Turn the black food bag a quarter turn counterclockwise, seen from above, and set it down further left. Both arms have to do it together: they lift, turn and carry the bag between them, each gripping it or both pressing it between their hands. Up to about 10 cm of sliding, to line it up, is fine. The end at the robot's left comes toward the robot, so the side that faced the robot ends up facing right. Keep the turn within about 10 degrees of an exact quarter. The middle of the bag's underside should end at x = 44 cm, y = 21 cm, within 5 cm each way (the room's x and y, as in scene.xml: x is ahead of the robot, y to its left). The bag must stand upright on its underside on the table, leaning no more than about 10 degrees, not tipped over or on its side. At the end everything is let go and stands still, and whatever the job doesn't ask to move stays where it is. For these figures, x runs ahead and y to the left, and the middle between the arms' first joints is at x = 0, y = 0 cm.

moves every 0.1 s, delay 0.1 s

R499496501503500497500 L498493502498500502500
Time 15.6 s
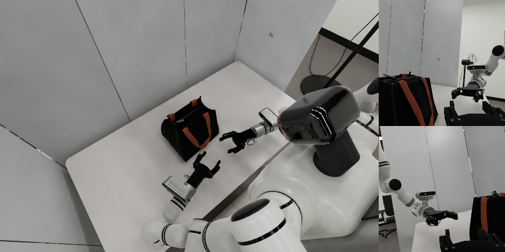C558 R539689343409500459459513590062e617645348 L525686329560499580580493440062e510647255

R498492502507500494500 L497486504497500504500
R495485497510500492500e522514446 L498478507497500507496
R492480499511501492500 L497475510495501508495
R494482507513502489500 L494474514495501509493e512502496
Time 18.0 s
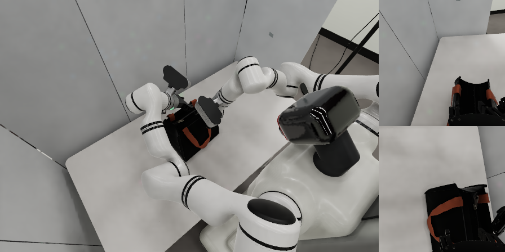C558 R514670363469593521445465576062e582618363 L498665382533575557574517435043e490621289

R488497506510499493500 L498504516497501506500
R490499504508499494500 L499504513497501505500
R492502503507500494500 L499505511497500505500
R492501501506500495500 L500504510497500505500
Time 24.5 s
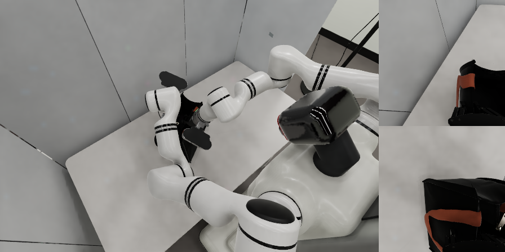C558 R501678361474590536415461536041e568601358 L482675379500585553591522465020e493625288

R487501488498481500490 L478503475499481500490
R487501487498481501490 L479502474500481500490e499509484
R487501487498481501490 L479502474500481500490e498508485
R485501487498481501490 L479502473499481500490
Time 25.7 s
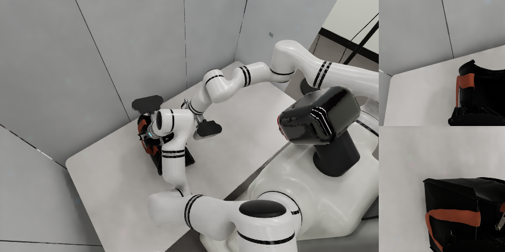C558 R484678350457590502419462456039e571600362 L458676346459585534585521548020e492634274

R485505486497484500490 L489506475499483500490e490495493
R486509485497488501490 L490510479499487500490
R489512487497491501490 L492512484499490501490
R494509490497495500490 L496510490499494500490
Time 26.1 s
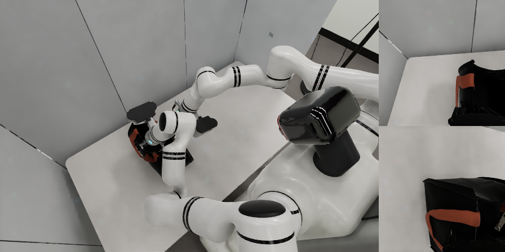C558 R479681347457590493430462439038e567601357 L454679338453585524572521566020e491633272

R498509492 L499510496e490494493
R499510494 L499511499e487492491
R498510493 L498511498
R499508494 L498509499
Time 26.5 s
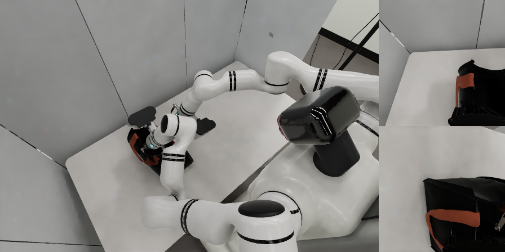C558 R478685347458590491432462437038e566602353 L453683336452585522570521568020e489632270

R499504494 L499506499
R499504495 L499505500e488490496
R499504494 L499506499e486488495
R498504493 L497506499
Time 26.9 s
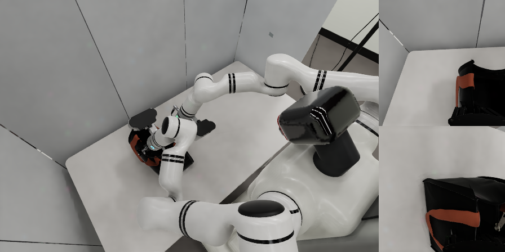C558 R478687347458591491432463437038e566603353 L454685336452585523570521568020e487631269

R498505494 L498508498
R499504493 L499507498
R500502493 L499504497e493493498
R500501493 L499503497e493493498
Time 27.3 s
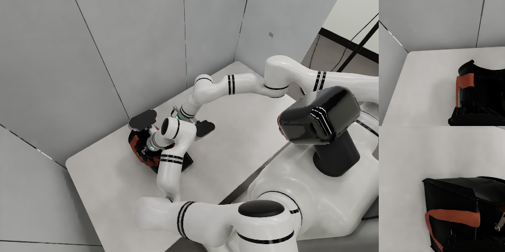C558 R478689347458590491432462437038e565604352 L453687337452585523570521568020e486630268

R500501493 L499502497
R500500493 L500502497
R500500493 L500502498
R500500493 L500502498
R500500494 L499502498
R500500494 L499502498
R500500494 L500502498
R500500494 L500502498
R500500495 L500502498
R500500495 L500502498
R500500495 L500502498
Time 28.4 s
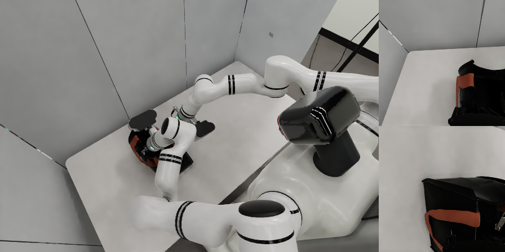C558 R478689347458590491432462438038e566604352 L453687336452585523570521568020e484629268

R500500495 L500502498
R500500495 L500502498
R500500495 L500502498
R500500495 L500502498
R500500495499500500520 L500502498499500500520
R500500495499500500520 L500502498499500500520
R501501497500500500517 L500502499500500500517
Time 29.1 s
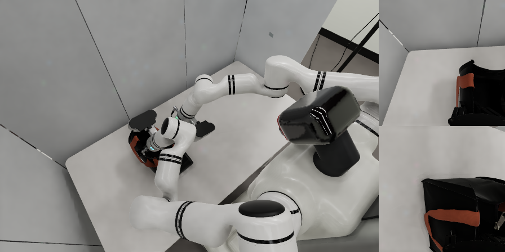C558 R477688344457590489432460438046e566604352 L453687336452585522570522568028e484629268

R502503509
R502502508
R501501505
R501501503
